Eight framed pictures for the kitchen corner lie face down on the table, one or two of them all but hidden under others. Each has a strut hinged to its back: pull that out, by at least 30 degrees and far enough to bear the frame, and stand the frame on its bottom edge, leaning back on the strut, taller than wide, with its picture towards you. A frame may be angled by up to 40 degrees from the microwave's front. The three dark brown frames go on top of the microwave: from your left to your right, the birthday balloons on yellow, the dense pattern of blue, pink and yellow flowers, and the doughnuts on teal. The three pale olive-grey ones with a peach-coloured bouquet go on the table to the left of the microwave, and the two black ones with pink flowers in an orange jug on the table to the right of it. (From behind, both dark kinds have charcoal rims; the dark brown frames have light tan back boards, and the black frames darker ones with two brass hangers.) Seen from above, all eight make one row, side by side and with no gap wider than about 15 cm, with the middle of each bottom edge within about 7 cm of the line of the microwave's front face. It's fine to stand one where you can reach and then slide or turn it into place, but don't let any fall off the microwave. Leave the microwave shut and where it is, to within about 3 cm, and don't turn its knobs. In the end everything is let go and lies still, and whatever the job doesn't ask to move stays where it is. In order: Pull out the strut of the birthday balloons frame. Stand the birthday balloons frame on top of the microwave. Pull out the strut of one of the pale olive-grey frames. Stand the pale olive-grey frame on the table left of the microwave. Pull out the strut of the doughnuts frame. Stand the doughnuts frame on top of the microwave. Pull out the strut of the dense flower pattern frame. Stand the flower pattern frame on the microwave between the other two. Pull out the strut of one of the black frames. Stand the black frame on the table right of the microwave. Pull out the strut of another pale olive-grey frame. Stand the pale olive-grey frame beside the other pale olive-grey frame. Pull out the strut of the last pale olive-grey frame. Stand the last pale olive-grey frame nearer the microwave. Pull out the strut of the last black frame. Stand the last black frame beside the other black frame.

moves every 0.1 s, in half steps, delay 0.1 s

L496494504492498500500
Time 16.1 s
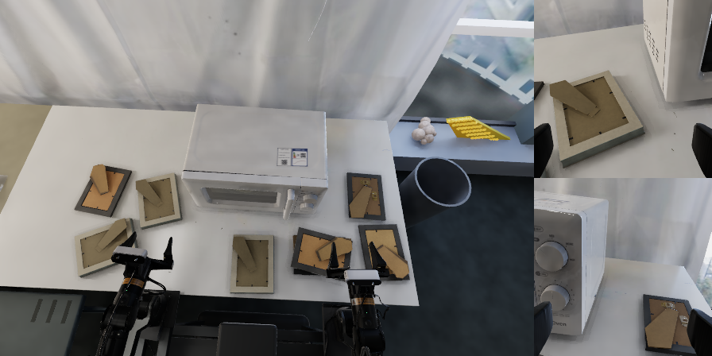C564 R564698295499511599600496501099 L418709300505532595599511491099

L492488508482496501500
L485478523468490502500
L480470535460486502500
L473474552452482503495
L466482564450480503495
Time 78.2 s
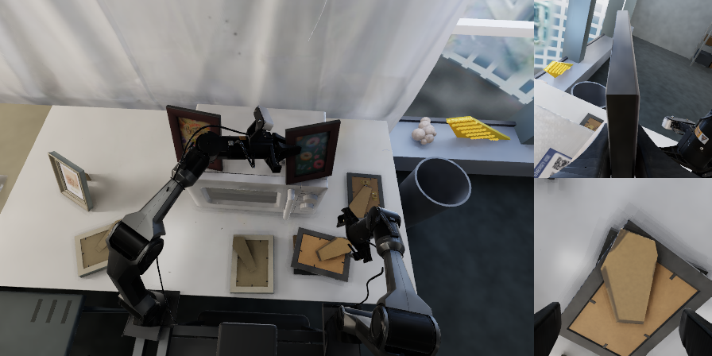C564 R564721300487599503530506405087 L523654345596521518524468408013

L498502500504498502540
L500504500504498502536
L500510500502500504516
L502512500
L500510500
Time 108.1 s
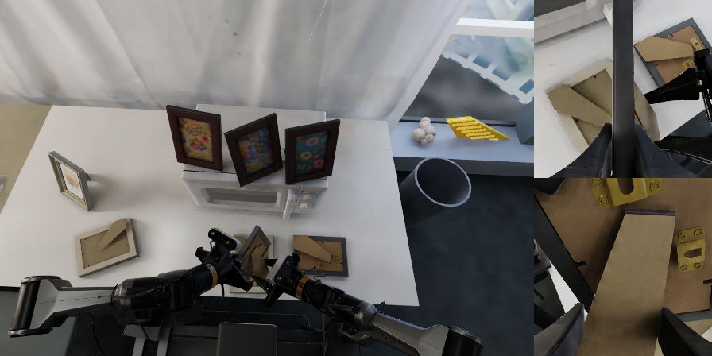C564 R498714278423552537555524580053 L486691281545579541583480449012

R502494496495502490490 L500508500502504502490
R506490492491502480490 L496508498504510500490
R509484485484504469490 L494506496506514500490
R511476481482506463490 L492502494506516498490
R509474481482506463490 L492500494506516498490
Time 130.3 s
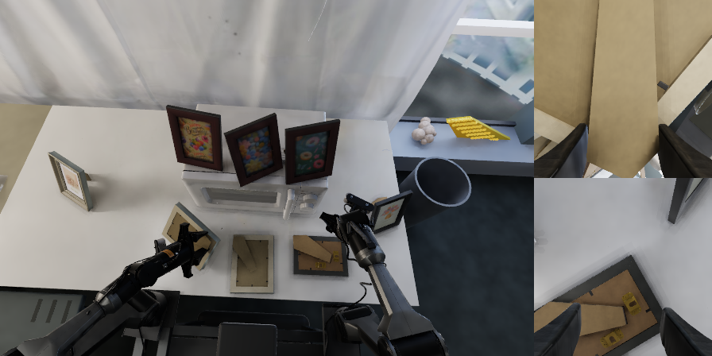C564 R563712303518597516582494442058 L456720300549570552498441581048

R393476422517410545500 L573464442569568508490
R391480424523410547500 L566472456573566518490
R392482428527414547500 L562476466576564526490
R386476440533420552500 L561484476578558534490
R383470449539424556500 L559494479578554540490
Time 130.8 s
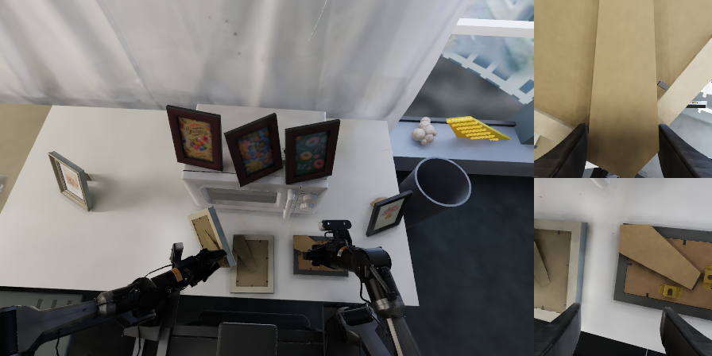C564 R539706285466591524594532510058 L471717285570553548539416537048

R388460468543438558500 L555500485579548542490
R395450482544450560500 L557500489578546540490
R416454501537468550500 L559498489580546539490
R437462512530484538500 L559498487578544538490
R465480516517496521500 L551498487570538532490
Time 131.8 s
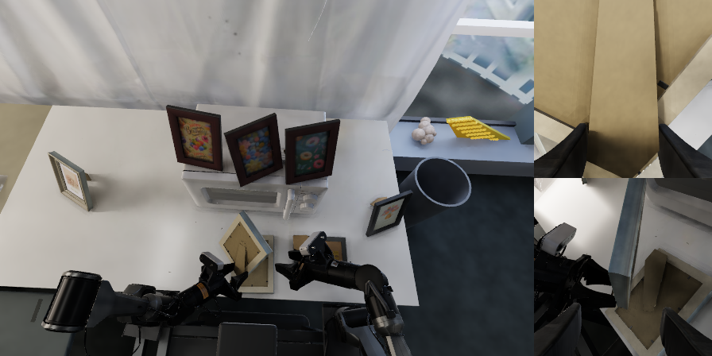C564 R514695281422556526559554560058 L484727279567553552574457448048

R500504506 L520476499510506495490
R500504504 L518478499508504494490
R500504504 L518478499508504494490
L518478499506502494490
L516480499506502494490
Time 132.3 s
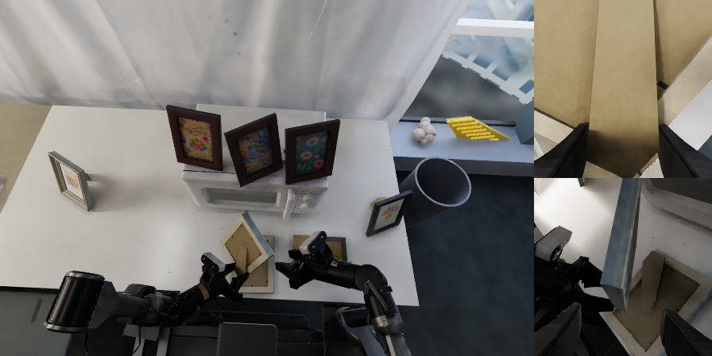C564 R514695281422556528560554559058 L484727279568552552573460445048

L510486501504502496490
L504492502
L502496500
L502496500
L502496500
hold
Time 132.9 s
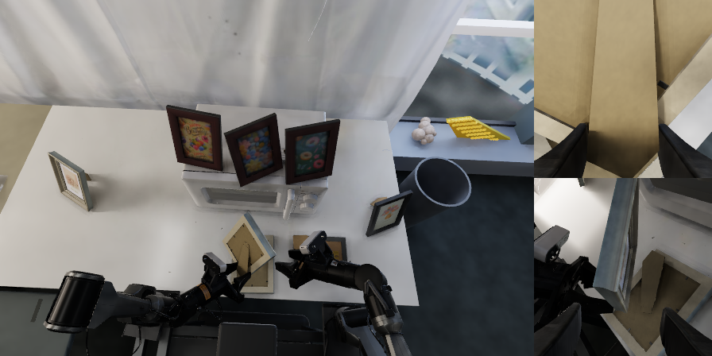C564 R514696282422556528560554559058 L486725279569550552572459444048

hold
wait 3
R496502498500502498500
R492504498500504498500
R486510499500508496500
R482516497502512492500
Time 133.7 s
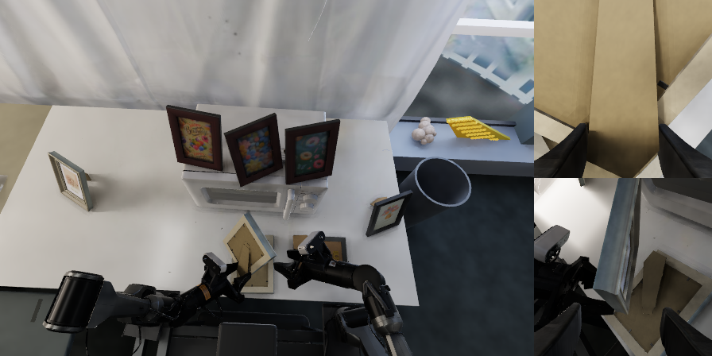C564 R513696281422556528560554560058 L486725279570549552571459443048

R476518499501514490500
R474520503504516492500
R471520510504516492500
R469522512506516494500
R467526516504514494500
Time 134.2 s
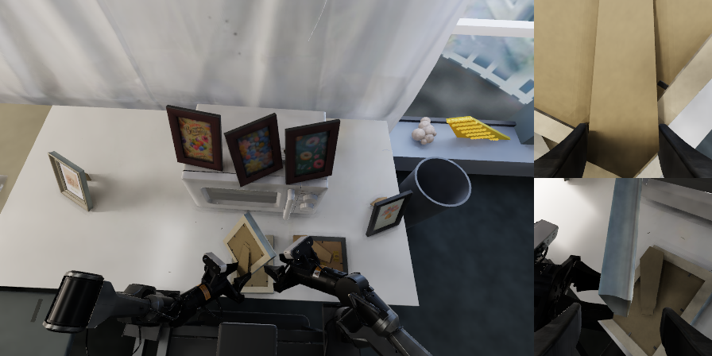C564 R508700280427561532566550556058 L486725279570549552571459443048

R465526518504512496500
R465526520504508498500
R467524522504506500500
R479514517504504502460
R489504511502502502460
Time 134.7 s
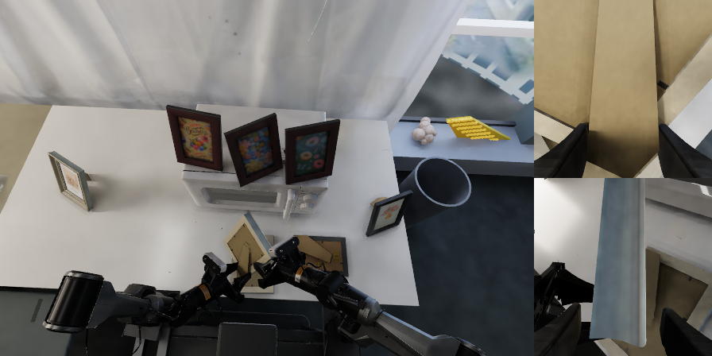C564 R501707283433564537573546551058 L486725279570549552571459443048

R496496504502500502460
R498494504502500502475
R500496506502502500480
R500496504502502500480
R500496504502502502480
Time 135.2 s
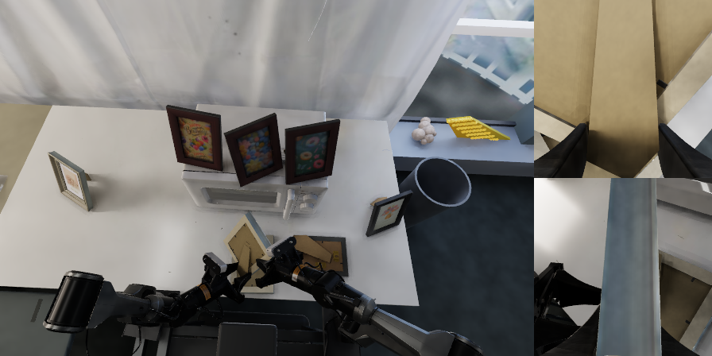C564 R499709283433565537573546551021 L487725279570549552571459443048

R502490506502502498490 L498492500494504502490
R504486508502502494490 L496486498488508505490
R509482510501502488490 L496478496478516507490
R513480509503502484490 L496474492473520510490
R515480509503502480490 L495470490469524512490
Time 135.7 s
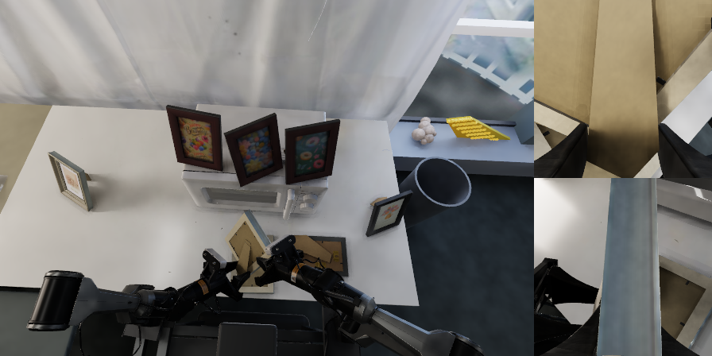C564 R500708284435566538574543552021 L486723279570553547570458442048

R515478509503502478490 L493466490467528514490
R515478509503502478490 L493466490467528514490
R514478507503502480490 L493466490467528512490
R512482507501502482490 L493472490471526512490
R510484505501502484490 L493474490473524510490
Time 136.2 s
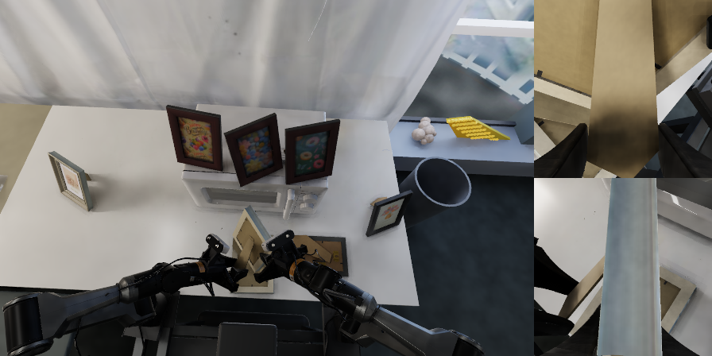C564 R503703287446574540580530552021 L484715279571567521563452440048

R508490504501500488490 L497484488480516505490
R506496502502500492490 L499492488486510503490
R504500500502498494490 L501498488490504501490
R504500500502498494490 L503500488492504500490
R504500500502498494490 L503500488492502500490
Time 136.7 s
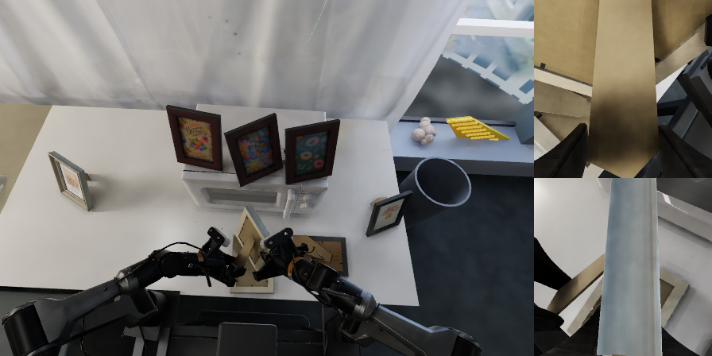C564 R503701287449576540582528550021 L483712279570571511561449439048

R504500502 L503500488492502500490
R504500502 L503500490494502500490
L504502492
L502502494
L502502494
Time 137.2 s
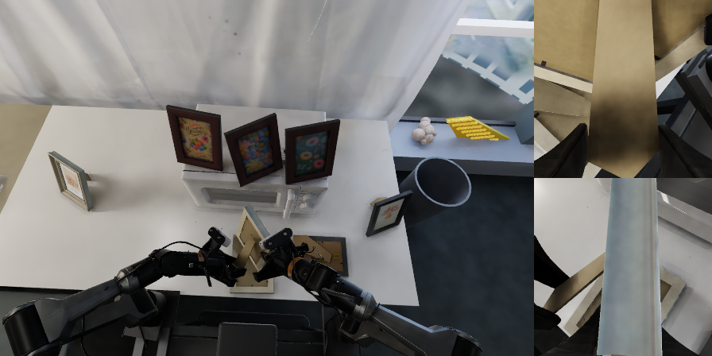C564 R504701287451577540582525552021 L484712279570571509560448440048

L502502496
hold
hold
L500500498498500500520
L500500498498500500520
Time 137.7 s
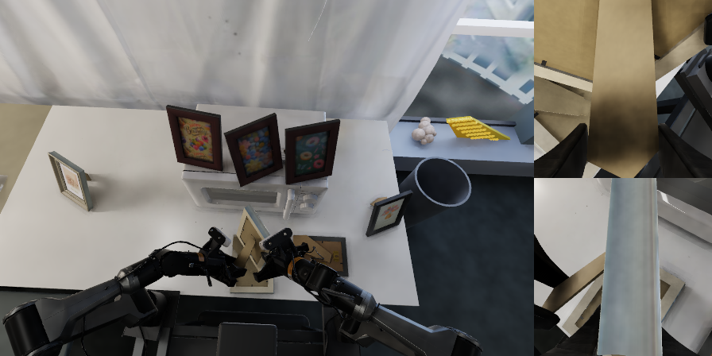C564 R504701287451578540582525552021 L484712279570571509560448440049

L500500498498500500517
R496492500
R494490498504498506490 L498504502
R494490498504498506490 L498504504
R494490498502498506490 L498504502
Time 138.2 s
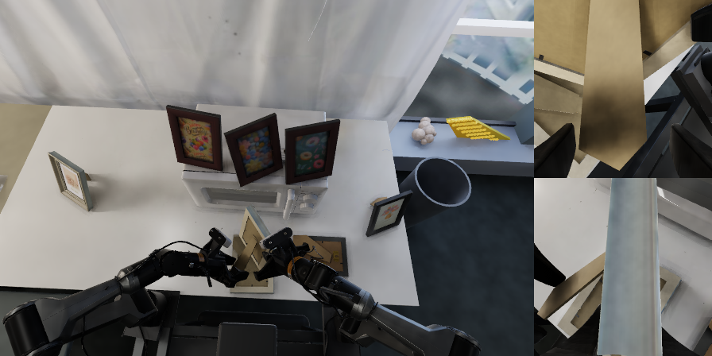C564 R505702287453579540583524551021 L484712278570571507560446440066

R496494498 L478482501
R498496496 L458462500
R498500496 L447448511490486501500
L445444517480474501500
L462456532462452500495
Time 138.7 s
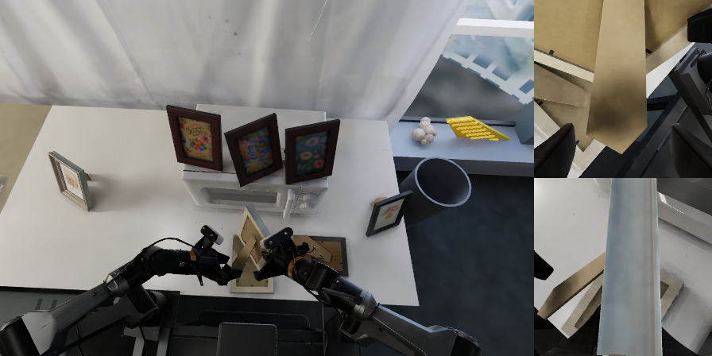C564 R504701288451577541582525551021 L480707279570571508561446442066

L475468546450438499495
L485478551442428497495
L487482551438426496500
L487486551436426496500
L485488549434426494500
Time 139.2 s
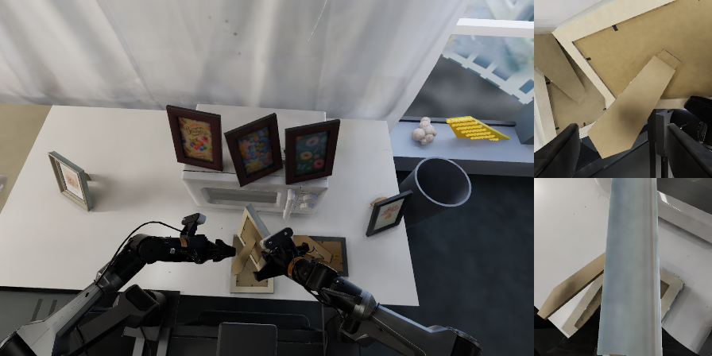C564 R504701287451577540582525551021 L475699288568573513573432500060

R504502502512490493490 L483486549434426494500
R508502504521480487490 L483486549436426494500
R517504509539466476490 L483484549439430491500
R523506513550456469490 L481486549443432491500
R527506518558450465490 L482490541453444493500
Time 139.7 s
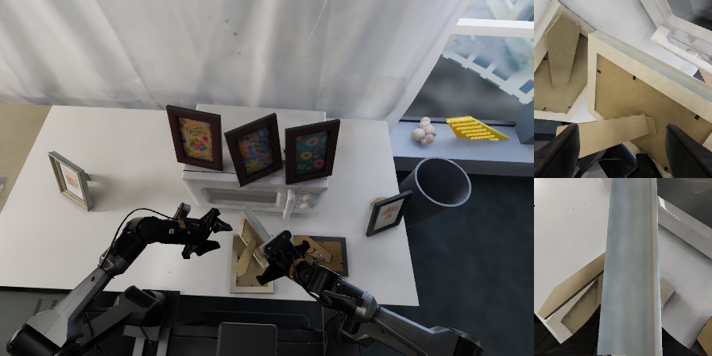C564 R505702288452577543578516560021 L473696297565575513556442559060

R527506522560448460490 L486492533464454494500
R517500523562448460490 L489496521478472497500
R509496525562448460490 L493500510490486499500
R497492522556450467490 L494502504
R489490519552452469490 L494502502
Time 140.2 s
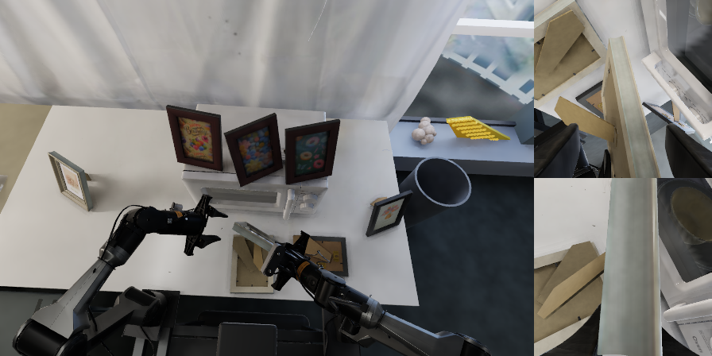C564 R510703293452570554549470582021 L472694304564576515532456584060

R487490513541462476490 L494502500
R489492511533472482490 L494502500
R494496508519484489490 L496502500
R498500504510492493490
R500502504
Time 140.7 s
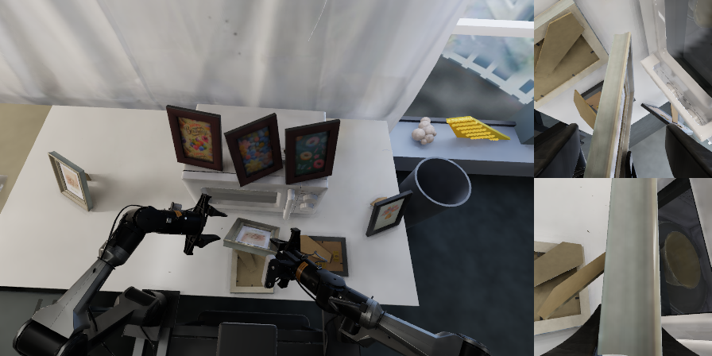C564 R508701296447562558520442579021 L471694304564576516531456585060

R502504504
R504504504
R504504504
R502504504
R502502504
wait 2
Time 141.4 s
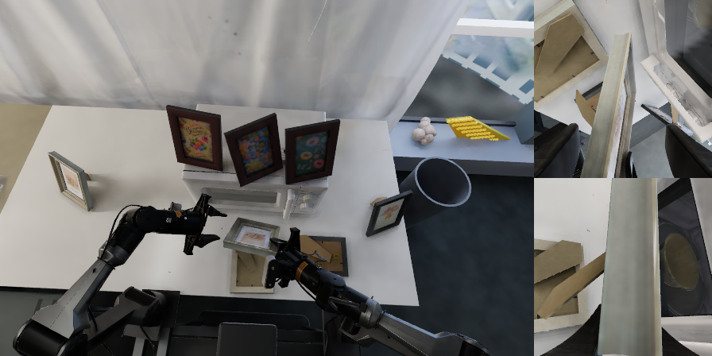C564 R508701296447561558517441578021 L471694304563576516531456585060

hold
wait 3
L510512493506498496500
L521524489512494491500
L535538488517490489500
L548540495523486485500
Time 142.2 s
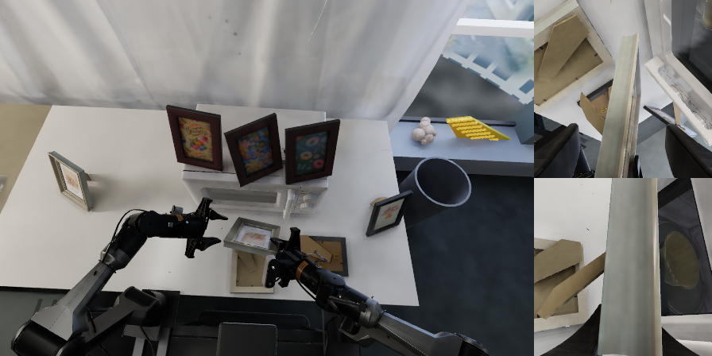C564 R508701296447562558518441579021 L472698302564575518530455584060

L548538503519488485500
L547532509515488487500
L541526514510492491500
L537528516506494496500
L523520513504496498460
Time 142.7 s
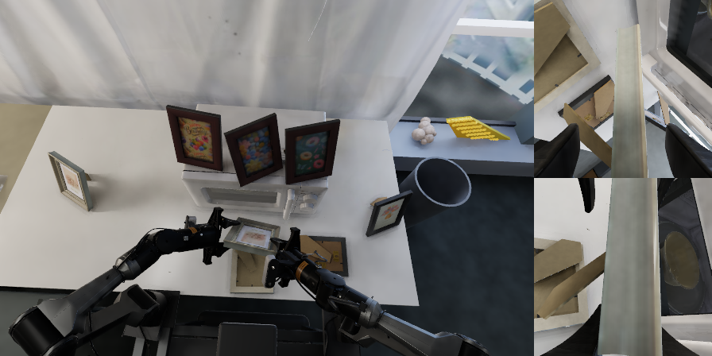C564 R508701296447562558518441579021 L481706302567568529522444580060

L512512507502496498460
L504504502500498498460
L502504500500498500475
L502504498498498500481
L502504498498498500481
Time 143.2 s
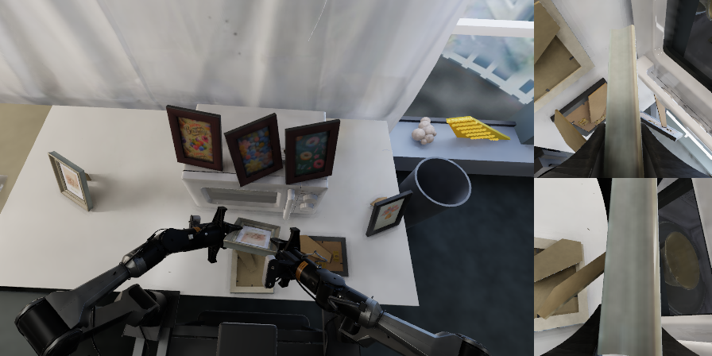C564 R508701296447562558517441579021 L483707304568567531521443579020

L502504498498500500481
L502504498
L502504498
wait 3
R498498500500502502532
R498498500500502502532
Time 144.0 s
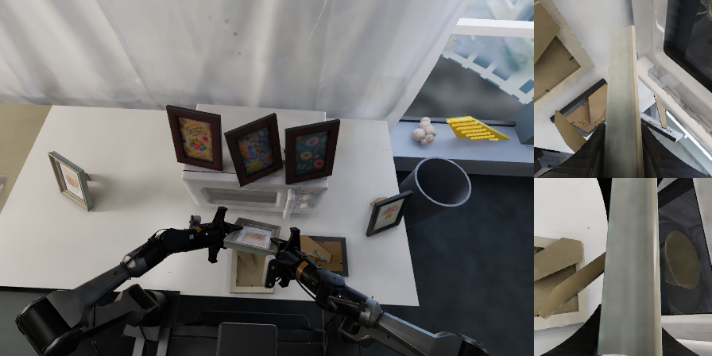C564 R508701296447562558517441579021 L483707304567567531521443579020

R498498498500500500525
R502504498500498496506 L500488502
R502506498502496496500 L500486504
R502506498 L500488504
R502506498 L500488506
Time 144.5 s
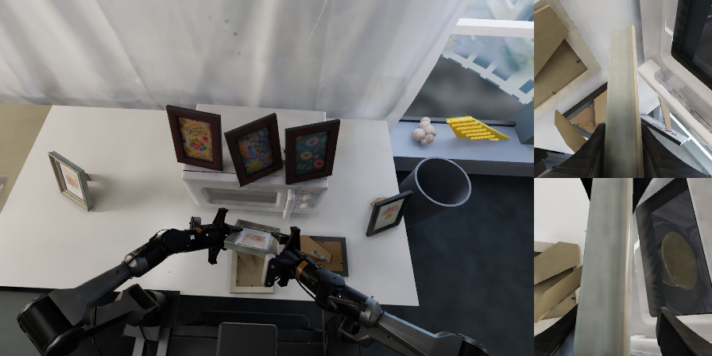C564 R508700296447561559519441578052 L483709303567569529522444580020

R515492483 L500488506
R528476470 L500490504
R538472464 L500492504
R538474464 L500494504
R525482479 L489486513512510505490
